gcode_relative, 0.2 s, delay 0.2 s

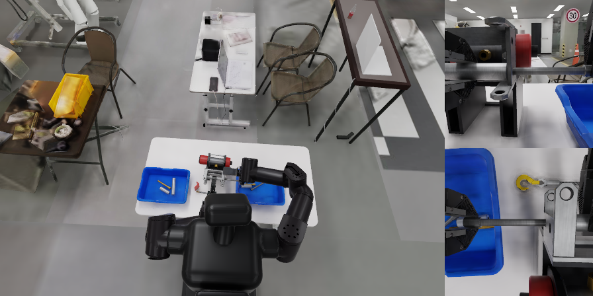R 452 -116 141, 16 1 -99, 98 -9 16, 15. L 462 60 131, 97 -6 -22, -21 2 -98, 24. Camera -139 14 1605, 49 0 -87, 4 -100 2

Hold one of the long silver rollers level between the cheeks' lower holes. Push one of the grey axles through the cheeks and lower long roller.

T1 G91 G1 X0.3 Y4.2 Z0.5 A0.0 B0.0 C0.0 S0.0
T2 G91 G1 X0.0 Y0.0 Z0.0 A0.0 B0.0 C0.0 S22.1
